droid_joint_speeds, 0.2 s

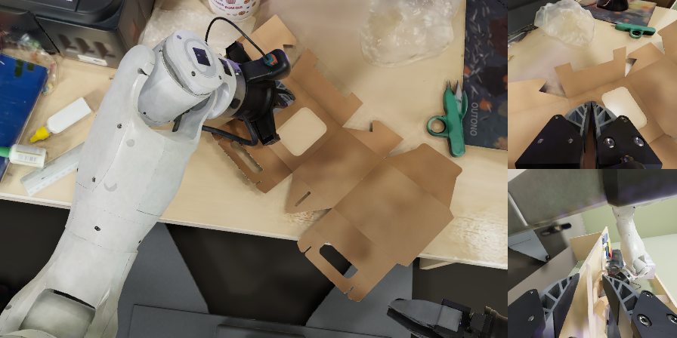R joints -161 -30 104 -114 -82 -40 -39, 135 -158 83, 23 92 -31, 24 26 94, 36. L joints 83 -82 -75 -97 40 40 -68, 414 17 14, 29 -55 -79, -88 -47 0, 0. Camera 105 22 811, 24 3 -97, 13 -99 0

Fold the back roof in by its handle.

[0.00, 0.00, 0.00, 0.00, 0.00, 0.00, 0.00, 0.56, 0.01, -0.01, 0.00, 0.00, 0.00, 0.00, 0.01, 1.00]
